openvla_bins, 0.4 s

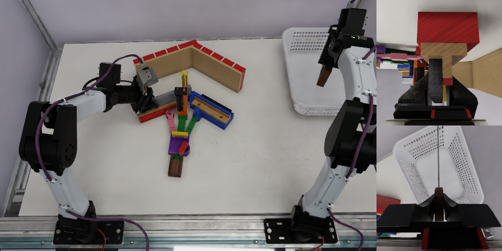R 442 -201 966, 30 -20 93, 91 34 -22, 22. L -113 -81 1045, 81 -6 59, -40 -79 47, 22. Camera 929, -3 -50 -87

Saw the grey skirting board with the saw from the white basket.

107 98 75 161 129 125 0 128 128 128 128 128 128 0
